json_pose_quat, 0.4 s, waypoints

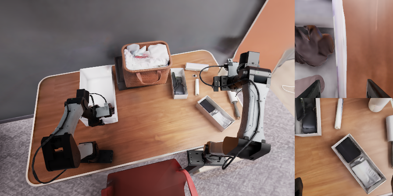R 275 -347 306, 46 3 -89, 1 -100 -2, 98. L 190 280 86, 12 -32 -94, -97 -26 -3, 52. Camera -183 7 956, 51 2 -86, 1 -100 -1
{"right": {"position": [0.275, -0.347, 0.306], "rotation": [0.012, -0.972, -0.003, -0.236], "gripper": 0.098}, "left": {"position": [0.190, 0.280, 0.086], "rotation": [0.094, 0.780, -0.601, 0.146], "gripper": 0.052}}

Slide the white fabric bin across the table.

{"left": {"position": [0.199, 0.282, 0.091], "rotation": [0.077, 0.779, -0.601, 0.162], "gripper": 0.051}}
